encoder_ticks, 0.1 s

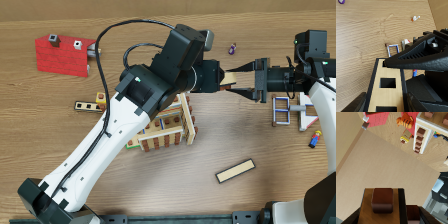R joints -5 91 80 -61 -66 75, 338 -128 278, 21 89 -40, -86 -2 -50, 43. L joints -39 98 102 -47 17 -36, 332 -82 320, 37 -67 -65, -31 -75 59, 31. Camera 34 36 906, 34 -1 -94, -3 -100 0
1990,3089,2959,1349,1295,2899,43,1606,3160,3213,1511,2236,1633,31

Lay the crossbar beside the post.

1990,3089,2959,1349,1295,2899,65,1606,3160,3213,1512,2236,1633,0
